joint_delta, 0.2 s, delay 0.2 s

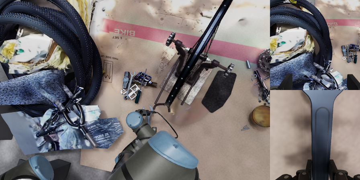R joints -34 -147 -114 -23 91 43, 357 -82 57, -12 -20 -97, 25 -95 16, 29. L joints -47 -53 -110 -86 71 39, 375 434 752, 49 -1 -87, 0 -100 1, 87. Camera 381 -141 1217, 17 17 -97, 26 -96 -12

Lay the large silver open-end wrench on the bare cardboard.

R503492489512499502471
